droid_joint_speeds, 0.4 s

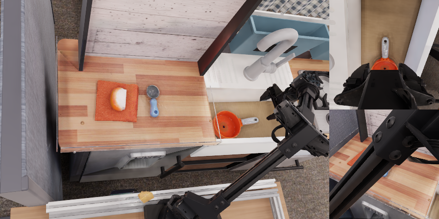R joints -48 43 -16 0 64 32, 285 -319 30, 0 1 -100, -99 -16 0, 49. Camera -7 250 700, 36 -33 -87, -10 -94 31

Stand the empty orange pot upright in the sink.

[0.00, -0.05, 0.05, 0.00, 0.00, 0.00, 0.01]
